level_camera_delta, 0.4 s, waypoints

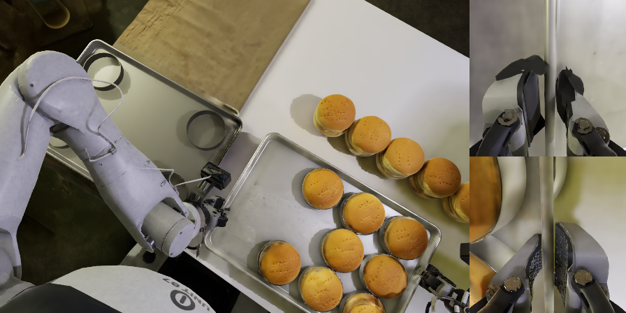R 468 879 -104, -16 88 45, 80 38 -46, 8. L -32 883 48, 44 88 19, 81 -29 -50, 8. Camera 904, 0 98 21, 100 0 0

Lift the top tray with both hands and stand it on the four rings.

R498516496500502501492 L500512500500500499492
